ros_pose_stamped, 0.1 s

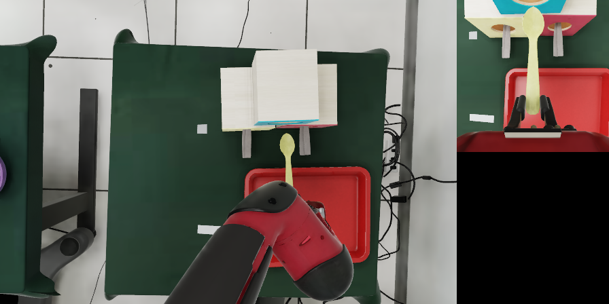R 552 -109 228, 28 1 -96, 1 -100 0, 18. Camera 666 35 1050, -2 -1 -100, -1 -100 1
pose: {position: {x: 0.5515, y: -0.1087, z: 0.2284}, orientation: {x: -0.990, y: -0.003, z: -0.141, w: 0.002}}
gripper: {position: 0.0180}

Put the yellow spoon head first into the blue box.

pose: {position: {x: 0.5591, y: -0.1061, z: 0.2329}, orientation: {x: -0.990, y: -0.007, z: -0.140, w: 0.001}}
gripper: {position: 0.0000}
